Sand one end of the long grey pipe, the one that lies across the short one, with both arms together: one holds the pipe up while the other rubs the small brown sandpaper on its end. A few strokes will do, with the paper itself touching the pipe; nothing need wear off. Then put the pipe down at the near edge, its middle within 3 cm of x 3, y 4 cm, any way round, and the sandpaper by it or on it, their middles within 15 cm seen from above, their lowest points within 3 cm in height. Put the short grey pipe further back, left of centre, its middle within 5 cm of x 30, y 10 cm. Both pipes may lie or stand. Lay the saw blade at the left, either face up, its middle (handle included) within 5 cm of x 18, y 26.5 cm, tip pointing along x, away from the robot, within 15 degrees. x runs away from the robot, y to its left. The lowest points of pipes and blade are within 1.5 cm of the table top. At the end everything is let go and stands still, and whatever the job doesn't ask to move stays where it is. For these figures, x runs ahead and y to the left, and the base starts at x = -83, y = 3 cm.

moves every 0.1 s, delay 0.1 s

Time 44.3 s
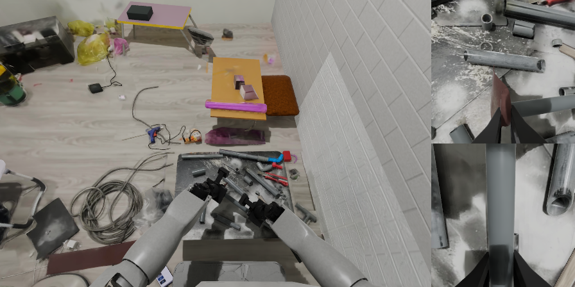C560 R539760304466591523556500583021e594649209 L508742324543583536578486439009e439649219 E500560

L493510492
L504498507
L511489518
L516484523
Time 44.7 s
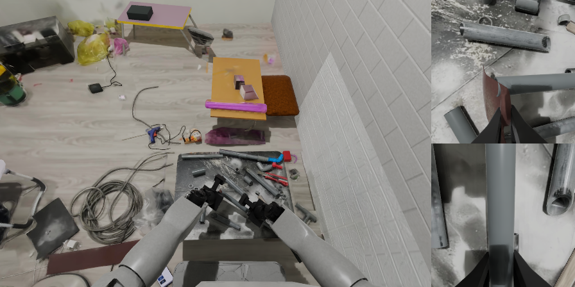C560 R539760304466591523556500583021e594649209 L506744323541585534578487439009e438649218 E500560

L507494508
L497506492
L489515481
L484520476
